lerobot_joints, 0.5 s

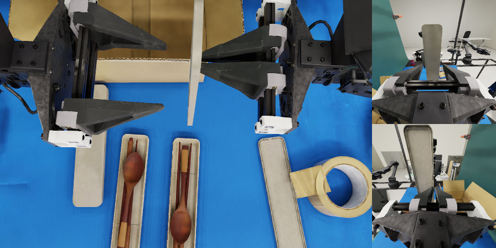R joints -1 -15 41 1 -25 -2, 15 -15 321, 4 100 -1, 100 -4 0, 2. L joints -2 -22 42 0 -20 0, -12 40 350, -3 -100 0, -100 3 -1, 60. Camera -135 12 681, 21 -2 -98, 1 -100 2
{"right_j1.pos": -1.1, "right_j2.pos": -14.6, "right_j3.pos": 40.8, "right_j4.pos": 1.5, "right_j5.pos": -25.4, "right_j6.pos": -1.7, "right_grip.pos": 3, "left_j1.pos": -1.6, "left_j2.pos": -22.2, "left_j3.pos": 41.7, "left_j4.pos": 0.2, "left_j5.pos": -19.5, "left_j6.pos": 0.3, "left_grip.pos": 99}

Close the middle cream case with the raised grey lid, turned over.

{"right_j1.pos": -1.1, "right_j2.pos": -14.6, "right_j3.pos": 40.8, "right_j4.pos": 1.5, "right_j5.pos": -25.4, "right_j6.pos": -1.7, "right_grip.pos": 0, "left_j1.pos": -1.4, "left_j2.pos": -17.8, "left_j3.pos": 37.7, "left_j4.pos": 0.9, "left_j5.pos": -19.8, "left_j6.pos": -0.3, "left_grip.pos": 100}
